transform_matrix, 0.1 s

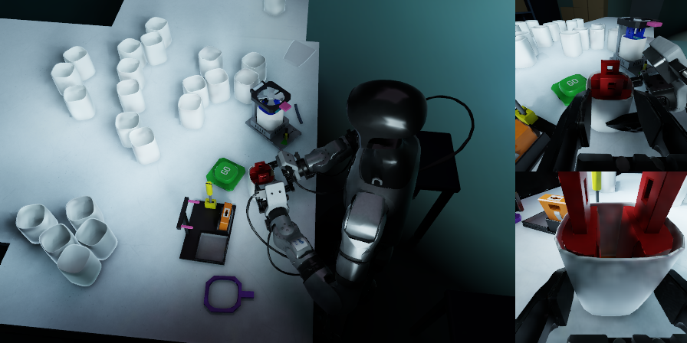R 277 -33 39, 77 56 -31, 59 -81 0, 72. L 255 11 108, 58 -80 -17, -81 -59 1, 45. Camera 58 608 1090, 20 -53 -83, -94 -35 0
right matrix: 0.251 0.585 0.771 0.277 0.179 -0.811 0.557 -0.033 0.951 -0.002 -0.308 0.039; gripper: 0.072
left matrix: 0.110 -0.807 0.581 0.255 -0.132 -0.591 -0.796 0.011 0.985 0.011 -0.171 0.108; gripper: 0.045

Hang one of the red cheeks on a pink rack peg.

right matrix: 0.252 0.585 0.771 0.277 0.179 -0.811 0.557 -0.033 0.951 -0.002 -0.309 0.039; gripper: 0.059
left matrix: 0.113 -0.804 0.584 0.256 -0.133 -0.595 -0.793 0.011 0.985 0.012 -0.174 0.107; gripper: 0.046
